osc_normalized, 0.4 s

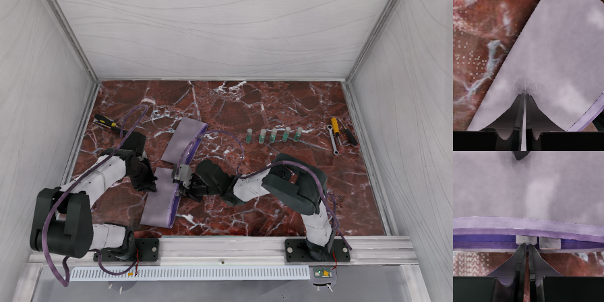R 191 145 22, 14 87 -47, 99 -16 0, 2. L 206 243 37, 22 -11 -97, 36 -91 19, 0. Camera -174 -3 941, 50 -1 -86, 0 -100 1

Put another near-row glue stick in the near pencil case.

[-0.028, -0.267, 0.063, -0.224, 0.150, -0.114, 0.97, -0.002, 0.003, 0.000, 0.002, -0.002, -0.011, 1.00]
